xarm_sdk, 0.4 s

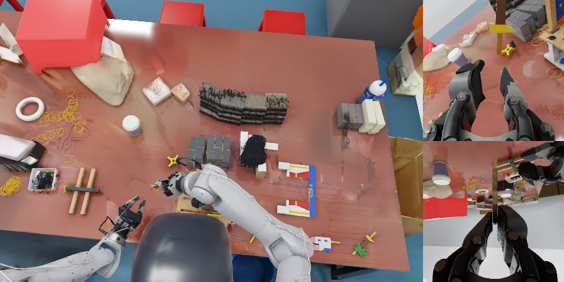R 422 137 275, 19 68 -71, -93 37 10, 6. L 384 233 169, 93 -35 -10, -35 -80 -48, 19. Camera 58 -50 1396, 44 2 -90, 8 -100 1
right.set_servo_cartesian([422.4, 136.7, 274.8, 172.3, 44.2, -116.9])
right.set_gripper_position(40)
left.set_servo_cartesian([383.6, 232.7, 168.5, -101.4, -60.4, -100.6])
left.set_gripper_position(136)

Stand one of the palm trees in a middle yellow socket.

right.set_servo_cartesian([422.5, 136.6, 274.6, 172.2, 44.1, -117.0])
right.set_gripper_position(0)
left.set_servo_cartesian([370.2, 258.3, 170.0, -101.3, -60.6, -100.8])
left.set_gripper_position(140)
